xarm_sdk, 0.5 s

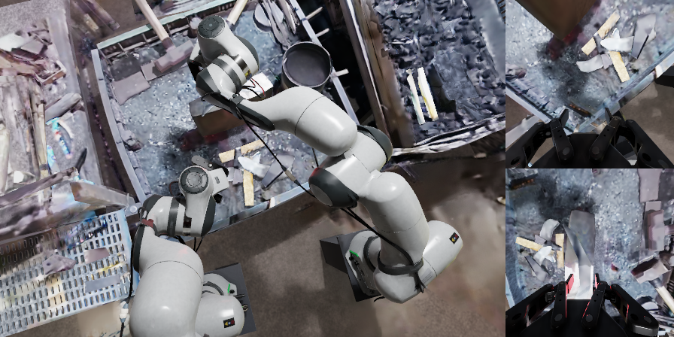R 692 63 291, 1 -1 -100, 99 16 1, 50. L 347 237 239, 3 10 -99, -60 -79 -10, 81. Camera 198 92 1304, 18 -5 -98, -25 -97 0
right.set_servo_cartesian([691.7, 63.3, 291.3, 179.5, 0.7, 99.2])
right.set_gripper_position(478)
left.set_servo_cartesian([347.3, 237.3, 239.1, -174.4, 1.8, -37.1])
left.set_gripper_position(766)

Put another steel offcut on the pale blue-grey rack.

right.set_servo_cartesian([641.2, -57.5, 324.7, 180.3, 0.2, 92.3])
left.set_servo_cartesian([380.5, 75.3, 176.3, -172.5, 4.3, -45.0])
left.set_gripper_position(763)
